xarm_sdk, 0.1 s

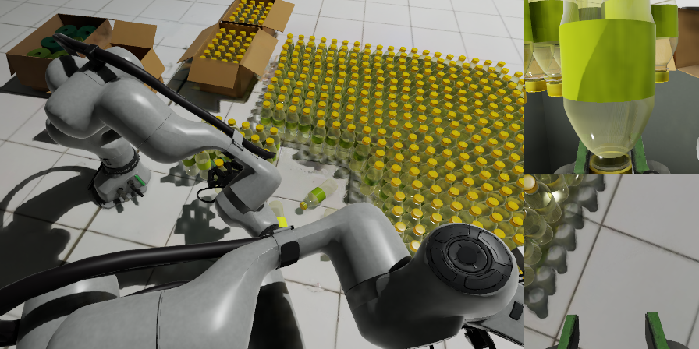R 250 -628 384, 38 -28 -88, -56 -83 2, 52. L 222 70 197, 24 95 -22, -97 26 3, 30. Camera -87 -467 953, 41 43 -81, 72 -69 0
right.set_servo_cartesian([250.2, -627.7, 383.6, 178.4, -28.1, -33.5])
right.set_gripper_position(483)
left.set_servo_cartesian([222.4, 70.3, 197.0, 170.9, 77.3, -113.8])
left.set_gripper_position(284)

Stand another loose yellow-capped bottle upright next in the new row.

right.set_servo_cartesian([250.1, -627.8, 383.7, 178.4, -28.1, -33.5])
right.set_gripper_position(486)
left.set_servo_cartesian([226.7, 82.4, 205.8, 180.1, 78.0, -105.3])
left.set_gripper_position(2)
